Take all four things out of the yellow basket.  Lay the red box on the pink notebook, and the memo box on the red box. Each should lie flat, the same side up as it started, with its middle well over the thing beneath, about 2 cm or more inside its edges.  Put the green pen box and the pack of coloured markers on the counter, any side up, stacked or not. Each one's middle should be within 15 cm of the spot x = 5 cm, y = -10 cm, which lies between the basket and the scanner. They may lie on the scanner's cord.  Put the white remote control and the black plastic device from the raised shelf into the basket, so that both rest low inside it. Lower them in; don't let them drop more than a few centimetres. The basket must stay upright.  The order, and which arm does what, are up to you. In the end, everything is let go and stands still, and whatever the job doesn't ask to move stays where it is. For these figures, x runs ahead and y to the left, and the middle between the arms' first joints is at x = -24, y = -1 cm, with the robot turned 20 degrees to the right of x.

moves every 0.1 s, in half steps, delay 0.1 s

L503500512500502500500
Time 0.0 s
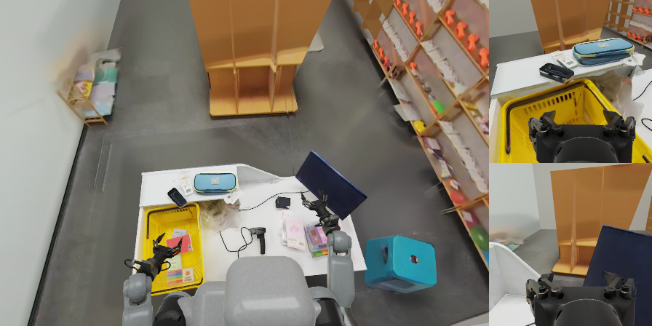C562 R579801370472529591596502529090e591785209 L414795309518557580597502477089e418756164

L506498525503506499500
L514496559503514497500
L521496584504520495500e393516580
L527490609508526497500e374508607
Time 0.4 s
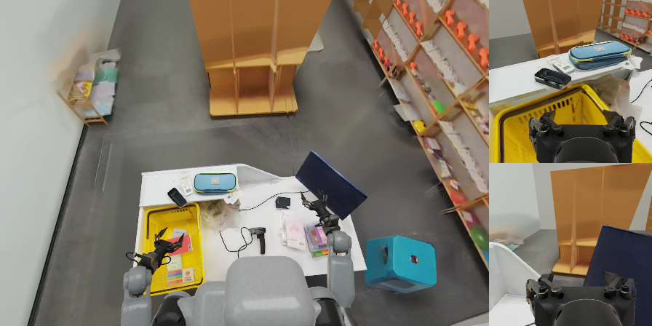C562 R579801370472529591596502529090e591785209 L416795318525555580595501470089e409759172

L529496619506528496500
L531490624505530498500
L532488622505532498500e394478654
L533484601504532502500e405454639
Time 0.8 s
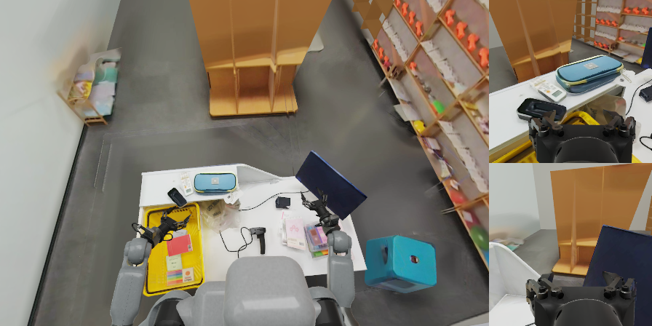C562 R579801370472529591596502529090e591785209 L424792342543550575586500450089e386760198

L528490577498530508500
L532484546495530511500
L529478524491530514500
L522480495487534523500e454418576
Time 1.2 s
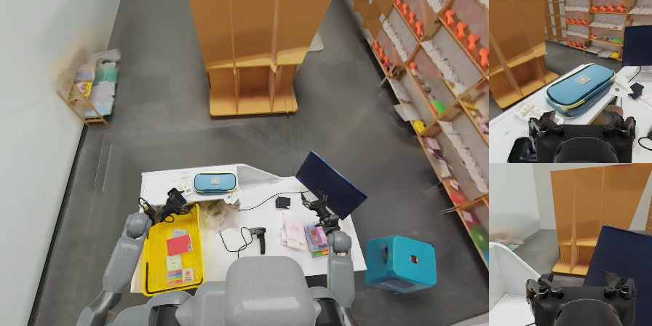C562 R579801370472529591596502529090e591785209 L431788355557554562572503431089e372751222

L513484477484536530500e459412569
L498494462480538533500
L491502456480538533500
L479510451480536535500
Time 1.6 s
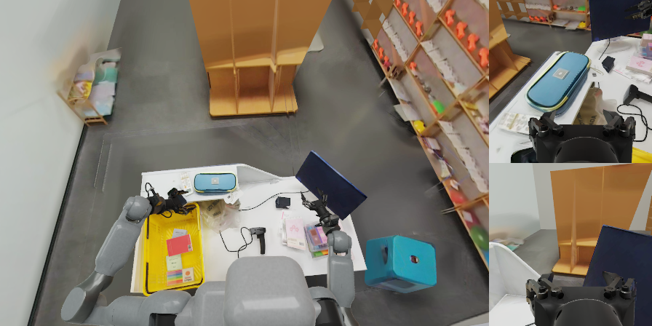C562 R579801370472529591596502529090e591785209 L434787348557573538549506413089e365738236

L472518445480534535500
L457534436478530538500
L448548426477526540500
L440560424476520537500e492468507
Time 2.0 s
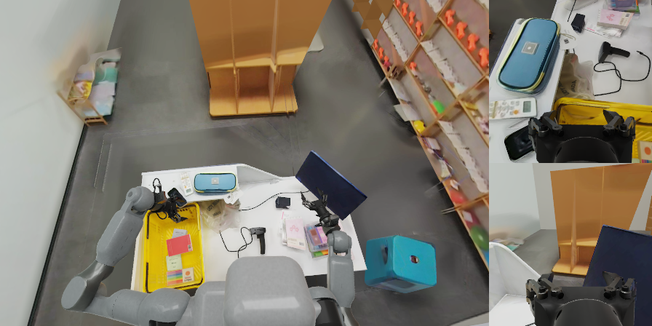C562 R579801370472529591596502529090e591785209 L425793335540591512526501403089e365734244

L430568426475514535500e492468503
L420578435474510532500
L418582443476506529500
L419588456476504524500
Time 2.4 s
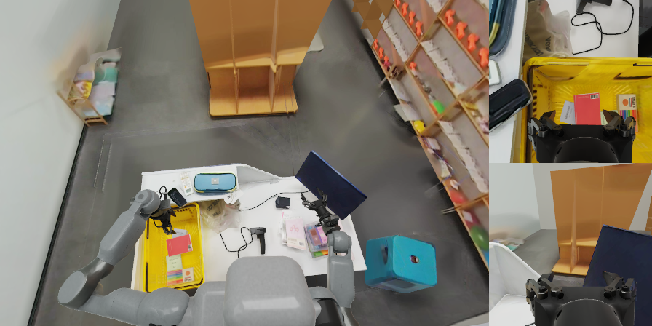C562 R579801370472529591596502529090e591785209 L412806322518598494517491402089e364730245

L419592461473504521500
L429586472477502516500
L442578482483500514500
L467558491490498508500
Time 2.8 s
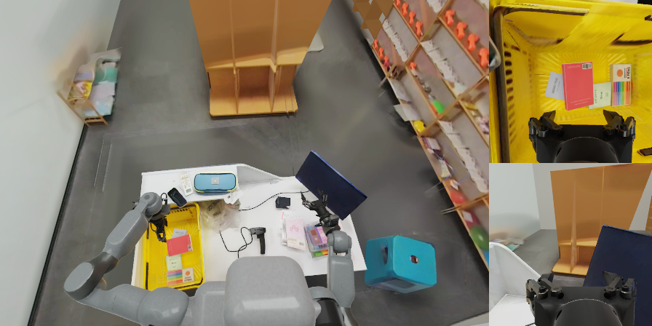C562 R579801370472529591596502529090e591785209 L395826314502597476517476404089e365731250

L485544493495498502500
L495522497e500492509
L499508497e498486508
L496498500
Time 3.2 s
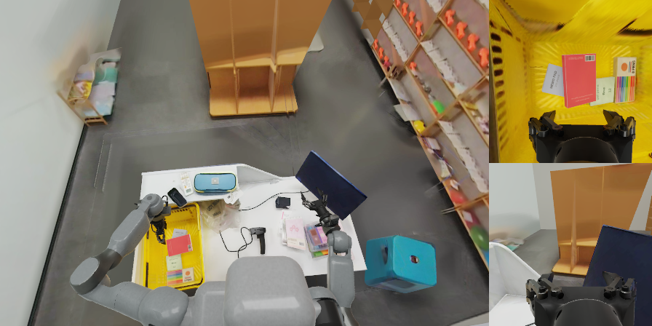C562 R579801370472529591596502529090e591785209 L392833312500596473518473405089e367733254

hold
hold
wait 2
L499514497
L498528495
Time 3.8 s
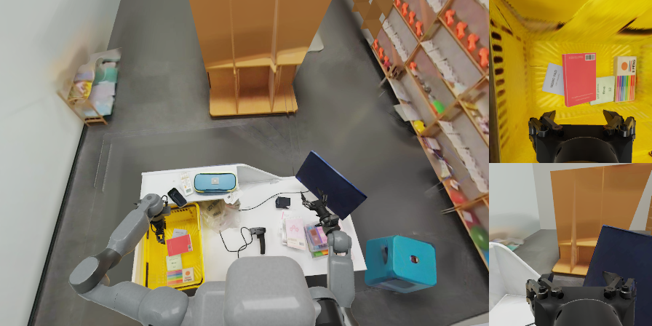C562 R579801370472529591596502529090e591785209 L391833313500596473518474405089e367732254

L493562486495498497494
L493590481491498496494
L492596474490496498488
L494588475495496497488e515526520
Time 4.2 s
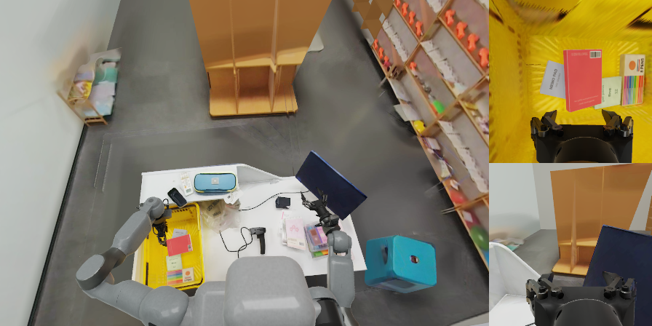C562 R579801370472529591596502529090e591785209 L391844311501596471518471406085e368736256

L499566482496498498488e510514516
L499544482497500501491
L504520495500500500488
L503508495500500500488
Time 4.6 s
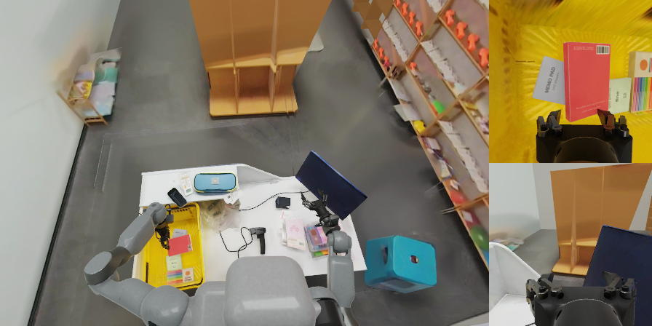C562 R579801370472529591596502529090e591785209 L390858307503595469520469407068e371740259

L503502499500500500488
L503502499500500500488
L503500499500500500488
L501500498498500499488
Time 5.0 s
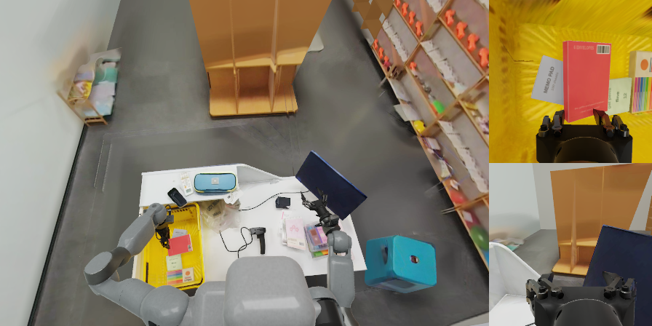C562 R579801370472529591596502529090e591785209 L390859307503595469520469407054e371741258

L503502499498502499488
L502502501500500500488
L503502499500500500488
L503502499500500500494
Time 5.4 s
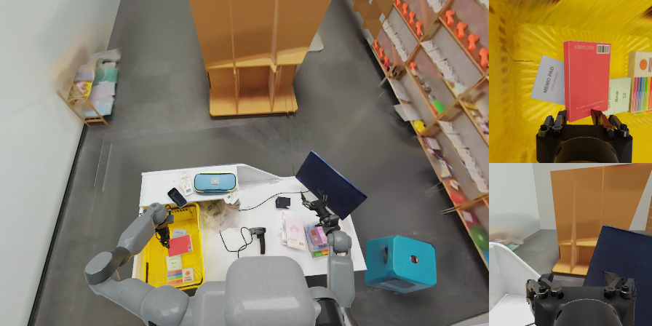C562 R579801370472529591596502529090e591785209 L390859307503595468520468407044e371741259

L502502501500500500494
L502502501500502500494
L503502499500502500504
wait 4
L503486495500500500490
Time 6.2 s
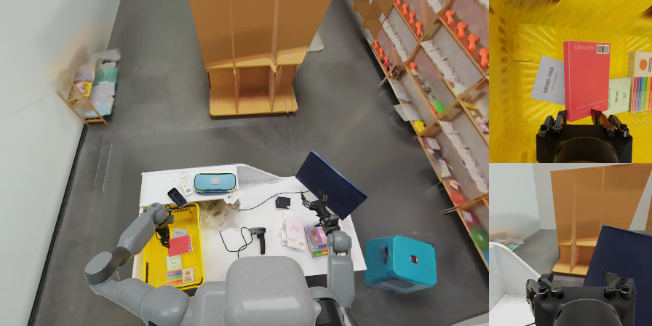C562 R579801370472529591596502529090e591785209 L390859307503595468519468407044e371740258

L503470488
L504454482500500500460
L504444482500500500462
L506442477501500498472
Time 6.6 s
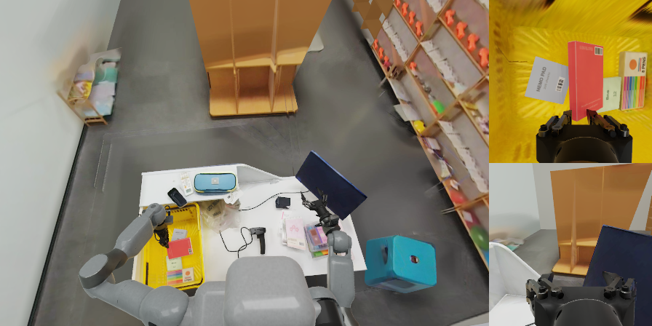C562 R579801370472529591596502529090e591785209 L391854304502595468519468407028e369738256

L507444470503500499478
L505440469502500501483
L509436471501500498489
L508442488501500498489
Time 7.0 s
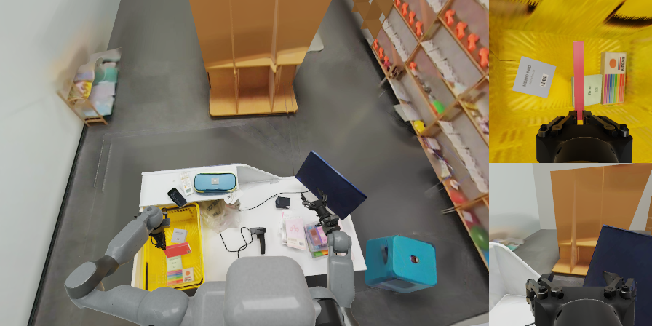C562 R579801370472529591596502529090e591785209 L392841297502595468519468407011e364729248

L503448499500500500490
L504470506
L500488504e497486501
Le498490504
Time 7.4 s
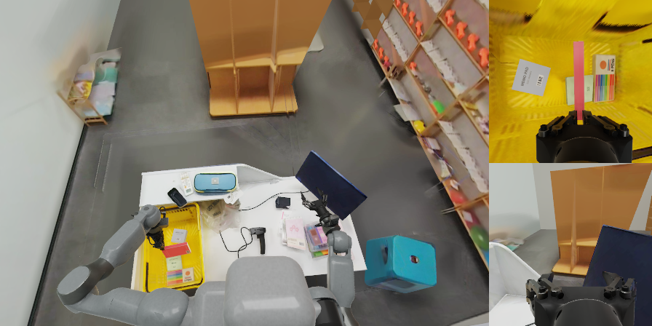C562 R579801370472529591596502529090e591785209 L392834296503595468519468407011e363726245

L497496501
hold
hold
L498482504
L497468505501496498490
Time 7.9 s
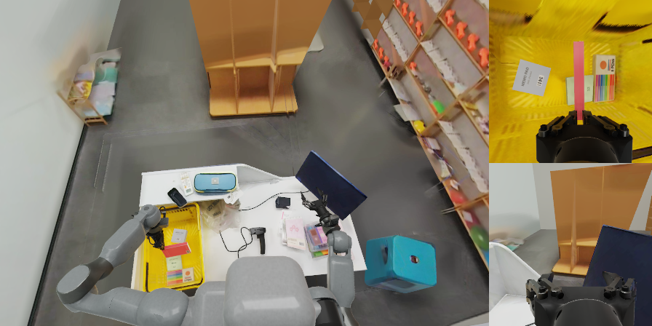C562 R579801370472529591596502529090e591785209 L392833296503595468519468407011e363724246

L493442534505486494490
L489420557508476488490
L491412586511462481490
L498414596510454474490
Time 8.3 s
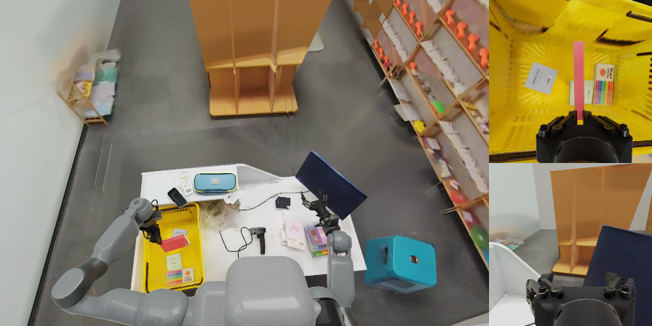C562 R579801370472529591596502529090e591785209 L392820304514595471528469409011e362722244

L516422584505458469490
L536432570502466468490
L569438545497472463490
L590438528494476460490
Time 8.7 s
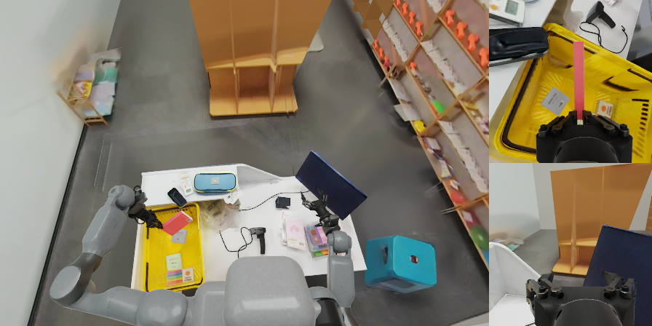C562 R579801370472529591596502529090e591785209 L397806318539590481544463418011e362720247

L609448508493482462490
L617456499492488465490
L625466487488492468490
L626472485489492471490
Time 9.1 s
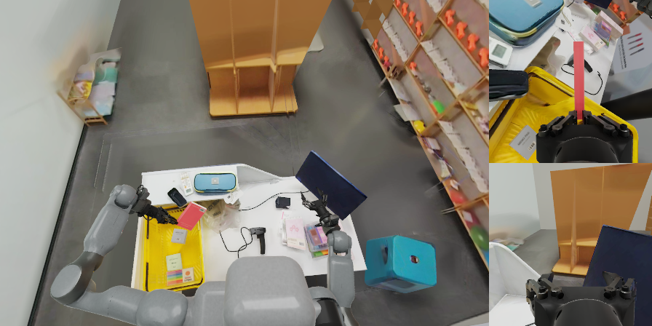C562 R579801370472529591596502529090e591785209 L422793321568572484542445428011e363720248

L628480480489492475490
L629486478487492481490
L627496473484494486490
L628502471483492490490
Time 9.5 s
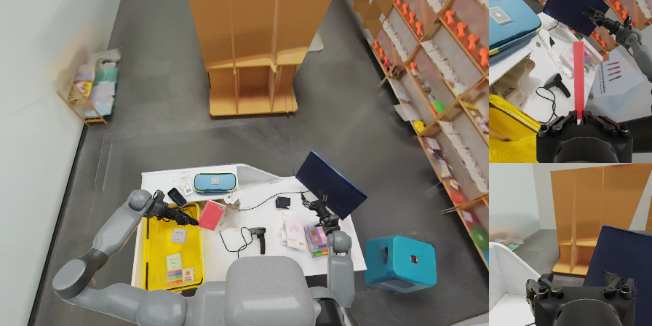C562 R579801370472529591596502529090e591785209 L449789319580557485537432437011e363717252

L628510471481490493490
L628514471480492495490
L627518473482490496490
L627522473481488498490
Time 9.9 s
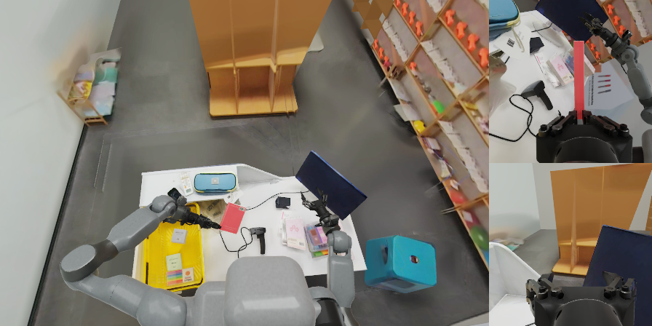C562 R579801370472529591596502529090e591785209 L476792315585551485539422450011e367715263

L628526471480486500490
L629526473482486501490e538518570
L625530472483484499490e544520573
L623536473484482501490
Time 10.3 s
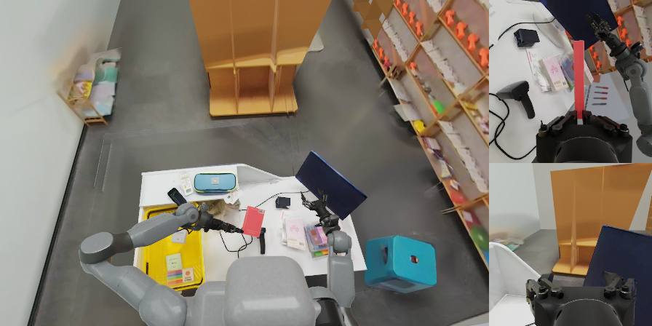C562 R579801370472529591596502529090e591785209 L499797312586550489543417465011e372719274

L620542474482478501490
L623542473482478501490
L619550480485478500490
L620550487486480498490e576598535
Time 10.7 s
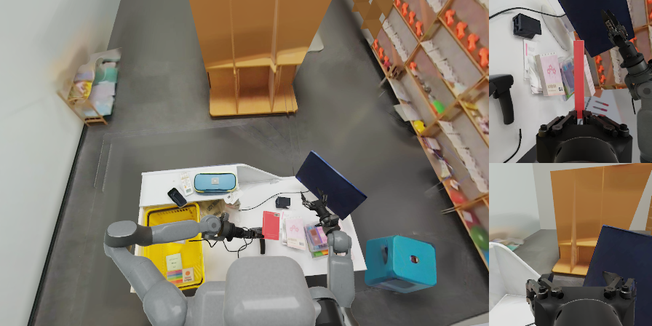C562 R579801370472529591596502529090e591785209 L527807308587550499549414485011e386730288

L614562497486480498490e580608522
L611564507485478495490
L603574515486480496490
L601580520489482495490
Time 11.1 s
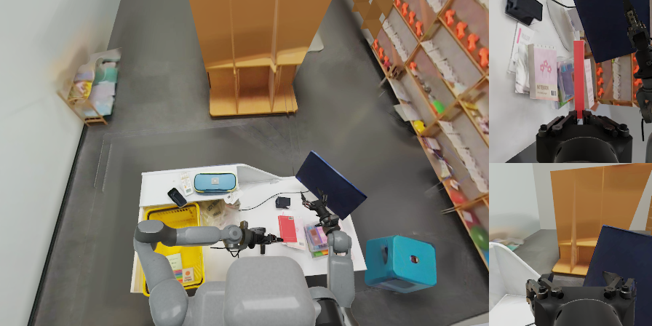C562 R579801370472529591596502529090e591785209 L550820307587549506549413501011e403750294

L581578524489484495490e581586482
L564576523491486496490e568576472
L536560521495490497490
L520542514
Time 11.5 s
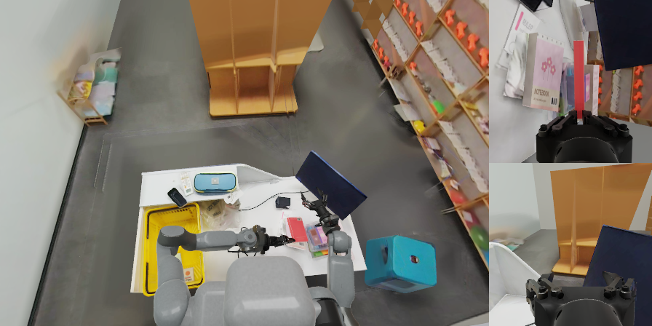C562 R579801370472529591596502529090e591785209 L566835310588546511545412512011e418764292

L506520511
L503506503
hold
hold
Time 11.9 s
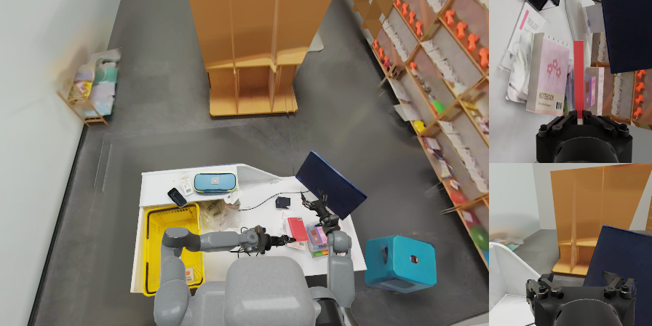C562 R579801370472529591596502529090e591785209 L567839312588547512545412513011e421767292

hold
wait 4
L496512500502498501490
L493524497504498502490
L488534492504498502490
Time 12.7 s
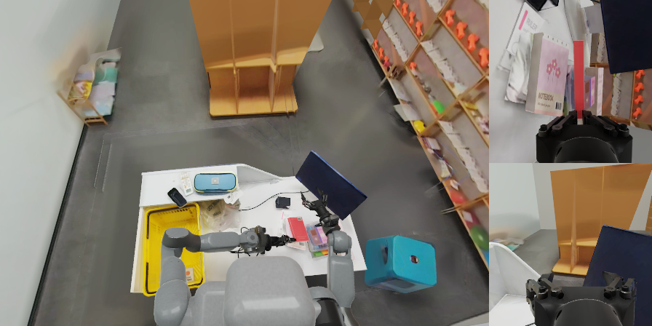C562 R579801370472529591596502529090e591785209 L567840312588546513545411512011e422768291

L488534492504498502490
L491522496502498501532
L496510500502500501532e498508490
L497504501499500502525
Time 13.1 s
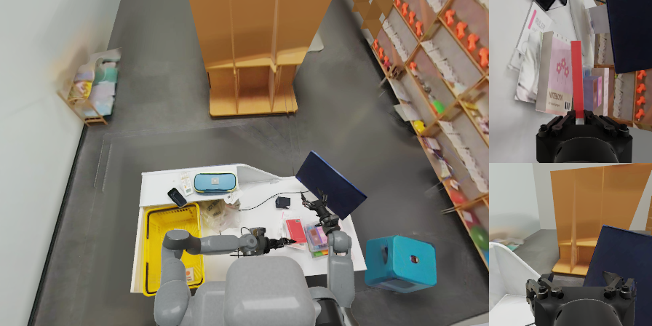C562 R579801370472529591596502529090e591785209 L566844311588546515545411510025e422769289

L497504501499498502508
L497502503
L496502500
L496502500
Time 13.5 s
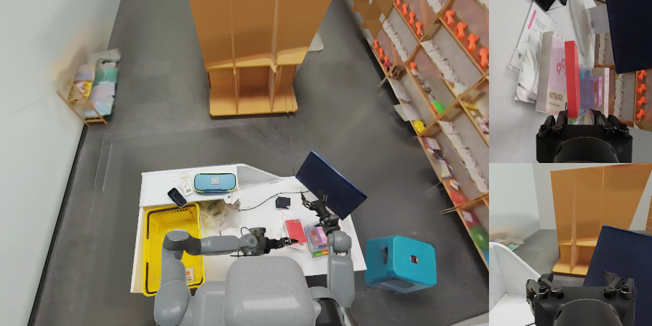C562 R579801370472529591596502529090e591785209 L566844311587546515545411510041e422770288

hold
L492510498
L486520498
L484526497
L480530495
L474522495
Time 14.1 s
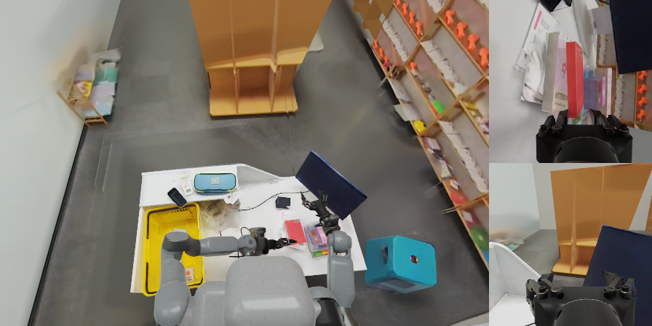C562 R579801370472529591596502529090e591785209 L564847310587546516545411510041e421771287

L468516492
L467492491
L471470487e458492485
L476464491e461492484
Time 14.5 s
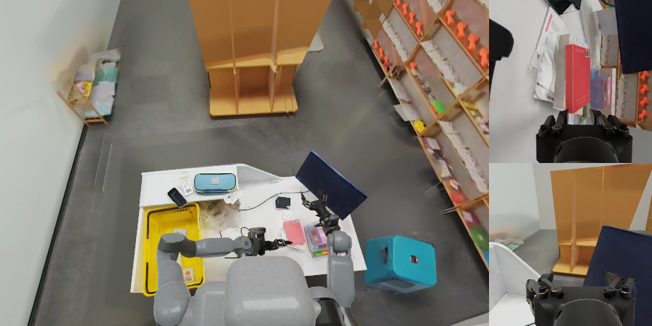C562 R579801370472529591596502529090e591785209 L558848309587547516546412510041e416770286

L483464494
L492478494
L498490499
hold
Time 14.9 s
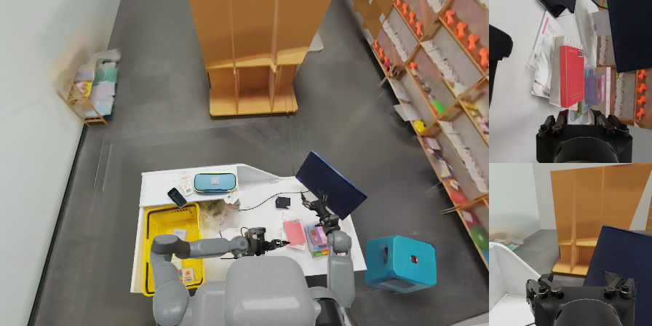C562 R579801370472529591596502529090e591785209 L555843308587547515545411510041e411768284

hold
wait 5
L493486501
L485470500
L466438502503500503500
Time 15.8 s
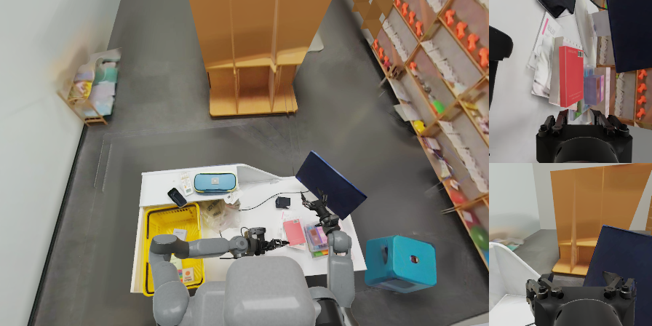C562 R579801370472529591596502529090e591785209 L554842308587547515546412510041e410768284

L448414503505500509500
L433396507510500511500
L424394507511502514500e420442474
L413400506511500518506e420442463
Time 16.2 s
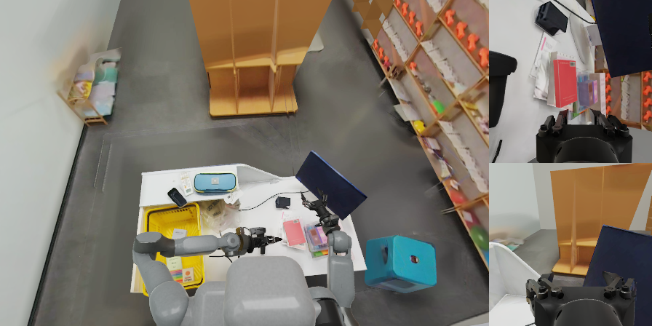C562 R579801370472529591596502529090e591785209 L540826310582554518554416507041e396756283

L409402511513500519506
L406408512513500519509
L401418514512500521507
L397428514511500523509e438436443
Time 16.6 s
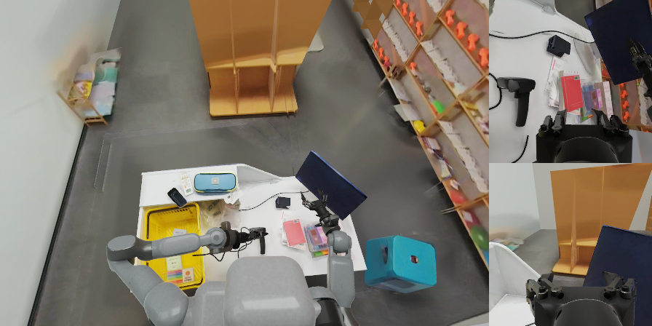C562 R579801370472529591596502529090e591785209 L519808313572565524567425501050e380742275

L393430521511498523506e444444435
L390438524510498522508
L388442528509498524506
L384450532508496526509
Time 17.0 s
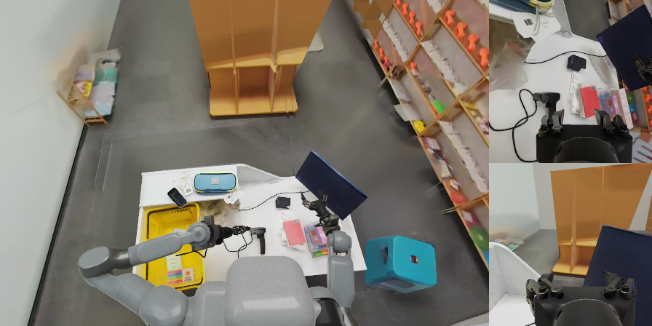C562 R579801370472529591596502529090e591785209 L496796317559575529579439498059e369729263

L383454534506498525506
L380464535503496528508
L377470542505494528506
L376484544504494530509e490490465
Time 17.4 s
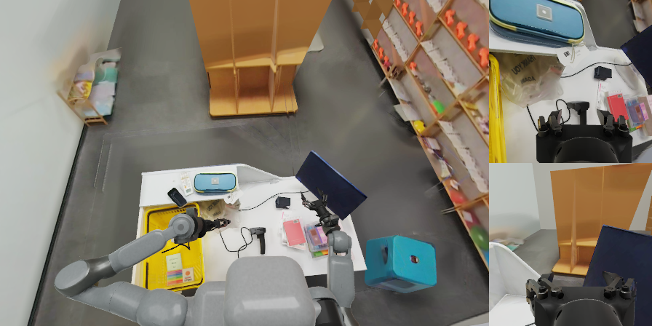C562 R579801370472529591596502529090e591785209 L471788323542585532590456498069e364719252

L372496544501492531506e494496475
L379516543501492531508
L378530545500492533506
L385552540499492535509
